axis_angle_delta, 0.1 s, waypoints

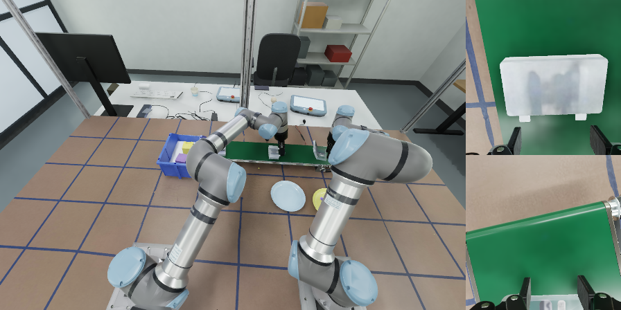R 672 -512 85, -2 -10 -99, -98 20 0, 50. L 667 -231 101, -1 -24 -97, 100 -4 0, 72. Camera -115 29 936, 66 3 -75, 6 -100 2

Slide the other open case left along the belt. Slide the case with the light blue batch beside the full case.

right position: 0.9 3.0 0.0; rotation: 0.06 0.00 1.00 6.1; gripper: 5.0
left position: 0.1 1.0 -1.2; rotation: -0.89 0.13 0.44 0.2; gripper: 7.2
